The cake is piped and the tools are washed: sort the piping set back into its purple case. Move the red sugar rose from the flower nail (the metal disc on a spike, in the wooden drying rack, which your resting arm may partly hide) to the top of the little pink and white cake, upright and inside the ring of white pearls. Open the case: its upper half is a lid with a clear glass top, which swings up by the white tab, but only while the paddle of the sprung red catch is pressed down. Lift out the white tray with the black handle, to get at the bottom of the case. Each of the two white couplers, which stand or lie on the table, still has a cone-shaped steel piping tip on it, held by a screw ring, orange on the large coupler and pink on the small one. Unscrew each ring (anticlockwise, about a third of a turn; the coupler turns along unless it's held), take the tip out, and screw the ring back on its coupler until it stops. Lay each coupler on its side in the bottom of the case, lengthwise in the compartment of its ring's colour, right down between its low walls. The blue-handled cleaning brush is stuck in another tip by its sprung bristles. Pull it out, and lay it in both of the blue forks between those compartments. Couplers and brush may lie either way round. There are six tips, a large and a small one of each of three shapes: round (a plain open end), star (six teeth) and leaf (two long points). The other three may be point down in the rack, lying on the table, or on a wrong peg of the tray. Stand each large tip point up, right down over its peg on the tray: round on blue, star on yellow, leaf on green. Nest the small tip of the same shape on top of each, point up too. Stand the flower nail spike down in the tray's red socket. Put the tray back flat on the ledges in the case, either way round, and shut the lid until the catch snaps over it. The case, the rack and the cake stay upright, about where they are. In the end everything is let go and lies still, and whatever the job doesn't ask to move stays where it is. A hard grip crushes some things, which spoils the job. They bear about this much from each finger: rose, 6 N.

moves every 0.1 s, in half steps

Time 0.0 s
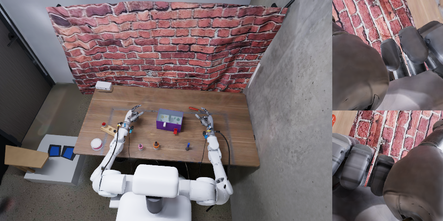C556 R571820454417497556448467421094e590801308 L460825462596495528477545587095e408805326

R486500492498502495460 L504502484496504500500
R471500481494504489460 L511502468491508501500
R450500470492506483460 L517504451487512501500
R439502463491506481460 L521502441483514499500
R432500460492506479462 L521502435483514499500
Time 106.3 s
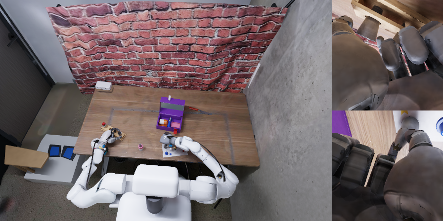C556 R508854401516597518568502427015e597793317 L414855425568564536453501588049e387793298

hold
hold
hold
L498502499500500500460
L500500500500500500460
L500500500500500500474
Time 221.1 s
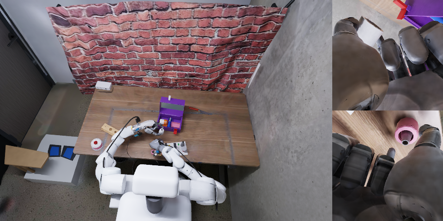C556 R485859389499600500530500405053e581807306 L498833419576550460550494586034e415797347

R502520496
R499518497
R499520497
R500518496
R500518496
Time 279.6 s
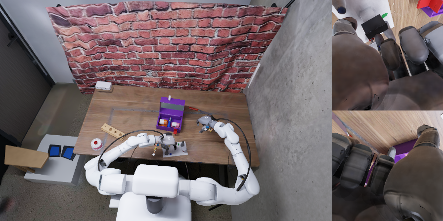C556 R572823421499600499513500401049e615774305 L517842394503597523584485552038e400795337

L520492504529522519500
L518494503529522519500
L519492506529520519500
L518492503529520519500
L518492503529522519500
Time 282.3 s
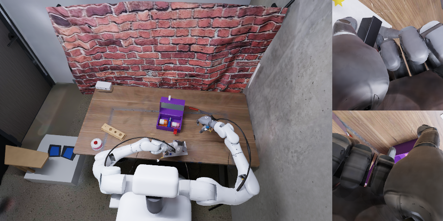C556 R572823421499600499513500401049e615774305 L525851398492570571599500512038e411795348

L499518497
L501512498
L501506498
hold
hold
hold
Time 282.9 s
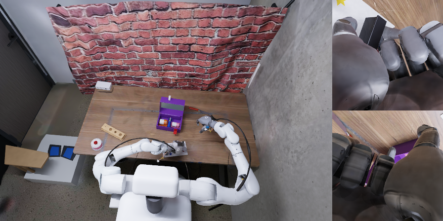C556 R572823421499600499513500401049e615774305 L525853398492570571599500512038e412795348

L501502498498500499461
L500502500498500499461
L500500500500500500491
L498500499500500500492
L498500499500500500492
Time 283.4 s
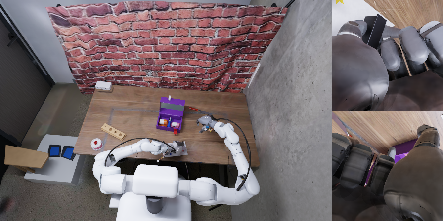C556 R572823421499600499513500401049e615774305 L525853398492571570599500512011e412795348

L500500500500500500492
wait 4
L500486500
L500472500
L500452511
L501436524503502497492
L497432542506504496492
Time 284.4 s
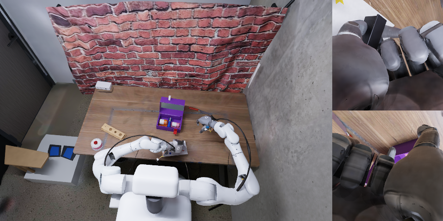C556 R572823421499600499513500401050e615774305 L524846398493572569599500510011e411793350

L493438551506506496492
L493440558506508496492
L492442560506508496492
L491446563505508498492
L490450565505508498492
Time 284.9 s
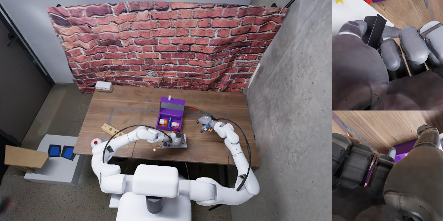C556 R572823421499600499513500401050e615774305 L523835408500570571600498503011e409785357

L490456570506506496492
L489462571504506495492
L488472573503508497492
L487478577505506498492
L488484575503506497492
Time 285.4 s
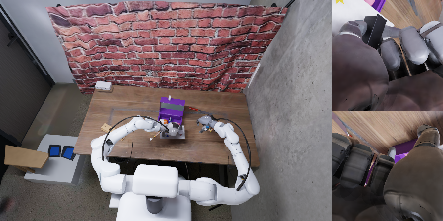C556 R572823421499600499513500401050e615774305 L520829426507568573600495495011e410777364

L490490570503508497492
L488492575503508497492
L489492578503508497492
L490490570503506497492
L490492565503506497492
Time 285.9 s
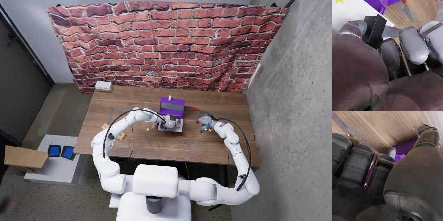C556 R572823421499600499513500401050e615774305 L516829442514567573599494487011e414771369

L492494560503506497492
L492494555503504497492
L496492546502504496492
L498492536
L499490528
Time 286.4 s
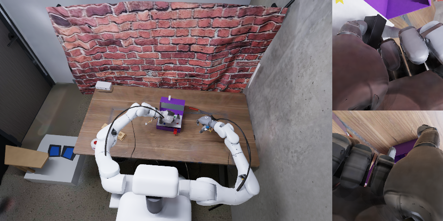C556 R572823421499600499513500401050e615774305 L514830452518566573598492483011e418767373

L501498518503502499492
L504502510
L504506506
L504504506
L504506506
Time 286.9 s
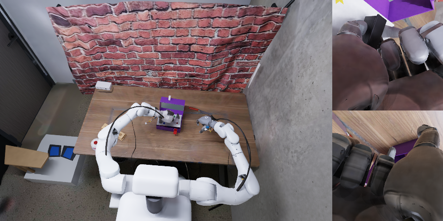C556 R572823421499600499513500401050e615774305 L514832454518566573598492483011e420767373

L504508506
L505504504
L506496502
L506492502
L506492502
L506492502
L506492502
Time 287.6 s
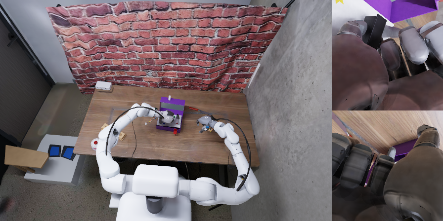C556 R572823421499600499513500401050e615774305 L514834454518566573598492483011e420767373

L504492502
L504494502
L501494503
L501496503
L499496502
hold
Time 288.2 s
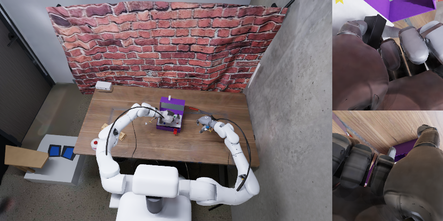C556 R572823421499600499513500401050e615774305 L515833454519565573598492482011e421767373

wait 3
L501502503
L505504504500502500492
L507506505
L506510500502502501492
L503514499
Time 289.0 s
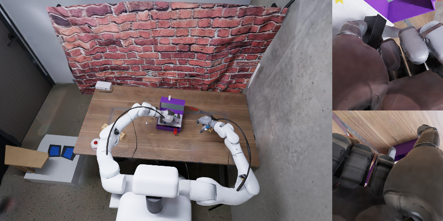C556 R572823421499600499513500401050e615774305 L515834456519564574598492481011e422767374

L502518496
L502518494
L500518494
L499512493
L497510492
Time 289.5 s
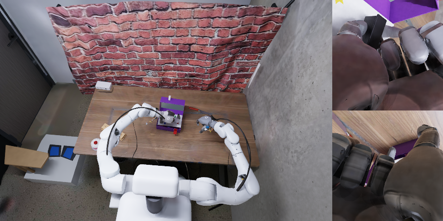C556 R572823421499600499513500401050e615774305 L516835455520564574598492481011e422768374

L493508491
L491508490
L494510493497500503492
L500510496494502504492
L503510499495502507492
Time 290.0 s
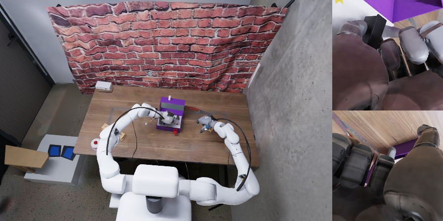C556 R572823421499600499513500401050e615774305 L514836454519566573598493481011e422768374

L502512501495500507492
L502512501495500507492
L502512501496500505492
L503512499496500505492
L503514499496500505492
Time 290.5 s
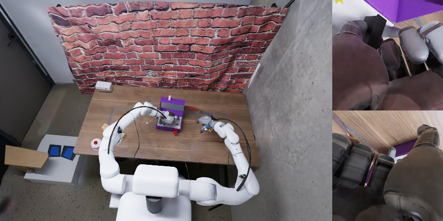C556 R572823421499600499513500401050e615774305 L515839455516569570598497481011e427766376

L502508501
L500506500
L498504499
L499504497
L499504497
L499504497
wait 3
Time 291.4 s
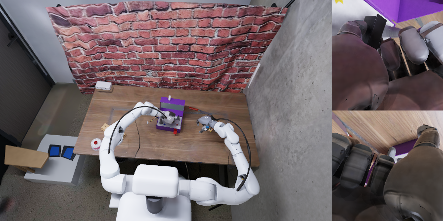C556 R572823421499600499513500401050e615774305 L516839455515570570598497481011e428765376

R490496513499500502540 L498502499499500502528
R478492527499502502540 L500502500499500502528
R464486543500502504523 L500502500500500500519
R458482552500502506506
R460482555500504506500 L498472499
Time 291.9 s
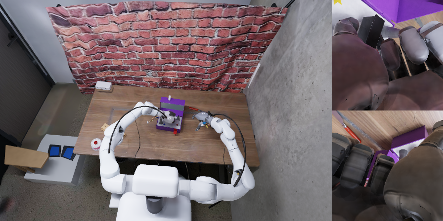C556 R566821428496600499511499401091e612777312 L516839455515570570598498481033e429765376

R460482555500504504500 L499444497
R473488534 L502444505
R472490536500502504500 L484454497497490497500
R467490547500504506500 L462466482490480493500
R455490555500504506500 L446476475487474490500
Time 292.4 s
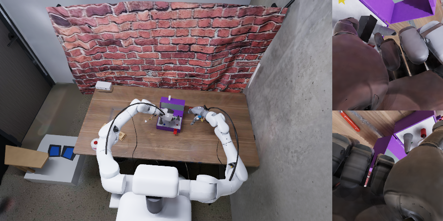C556 R557818440491600499508500400091e606780325 L510828452511573567599494491033e420764374

R456490557500504504500 L443486470485470489500
R456494557500504504500 L441494466485468489500
R457496556500504506500 L441492466485468489500
R457498556500504506500 L440492468485468489500
R458498558500504506500 L439492470485468489500
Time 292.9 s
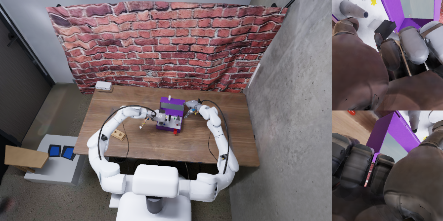C556 R546817454485599499504500400091e596781338 L495826444500582557597486521033e404772363

R458498558500504506500 L437492469485468489500
R459500556500506504500 L437494469485468489500
R459500556500506504500 L437494469485468489500
R457500556500504506500 L435496468485468489500
R459498556500504506500 L433496467484466491500
